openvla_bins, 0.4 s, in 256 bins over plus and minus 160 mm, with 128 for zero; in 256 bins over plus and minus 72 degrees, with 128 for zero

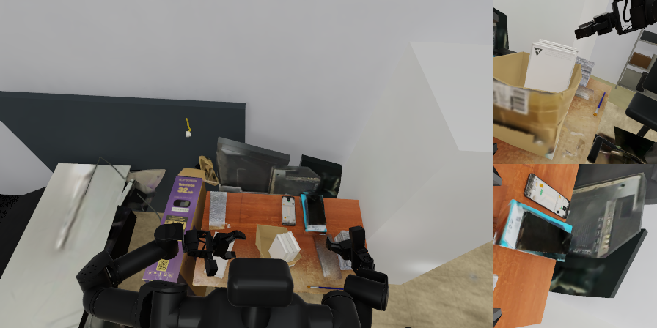R 379 284 1161, -13 -35 93, 98 -19 7, 107. L -12 329 1147, 92 16 37, -34 78 52, 107. Camera 1310, 1 -57 -82

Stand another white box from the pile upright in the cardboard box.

128 128 128 128 128 128 255 94 151 143 92 122 71 254
